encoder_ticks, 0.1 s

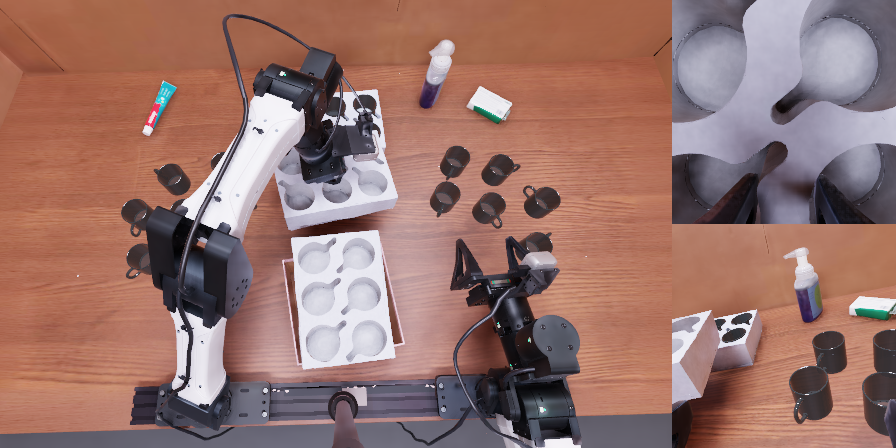R joints 2 1 1 -8 -6 13, 239 -224 170, 98 14 -13, 10 -97 -23, 91. L joints -24 126 119 -77 15 57, 395 29 144, -1 -28 -96, -99 -14 5, 28. Camera 64 30 795, 33 -1 -94, -2 -100 0
2073,2055,2063,1956,1978,2194,91,1781,3485,3404,1174,2220,2699,28

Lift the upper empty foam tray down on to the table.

2073,2055,2063,1956,1978,2194,91,1783,3462,3248,1315,2254,2807,18
